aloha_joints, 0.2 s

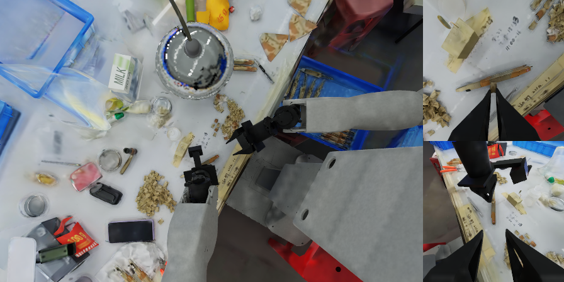R joints 26 -25 24 116 7 -22 30, 318 -14 96, 43 70 -57, 86 -51 1, 42. L joints 46 50 -96 -109 79 47 -30, 371 110 42, 13 -16 -98, -75 -66 0, 10. Camera 358 54 868, 4 -7 -100, -87 -49 0
[0.796, 0.879, -1.671, -1.909, 1.372, 0.828, -0.515, 0.11, 0.459, -0.444, 0.413, 2.022, 0.125, -0.381, 0.520, 0.47]

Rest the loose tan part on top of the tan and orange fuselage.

[0.804, 0.875, -1.674, -1.914, 1.369, 0.828, -0.513, 0.05, 0.459, -0.444, 0.413, 2.022, 0.125, -0.381, 0.520, 0.48]
